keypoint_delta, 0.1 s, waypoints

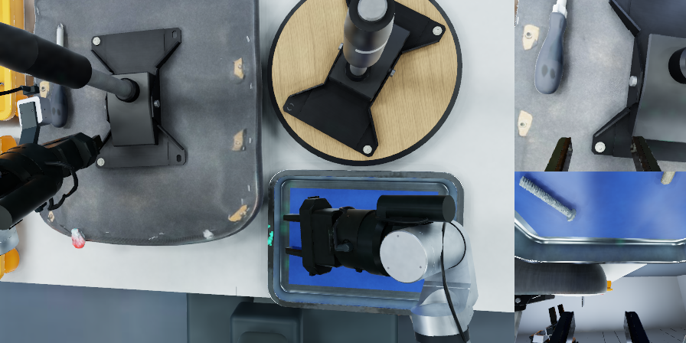R -78 764 -149, -78 62 -7, 7 -2 -100, 43. L -453 734 2, -1 94 33, 99 -5 16, 55. Camera 866, -18 98 -6, 98 18 0

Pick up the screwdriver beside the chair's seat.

R500500500499500505500499496 L466523511507472548497476555
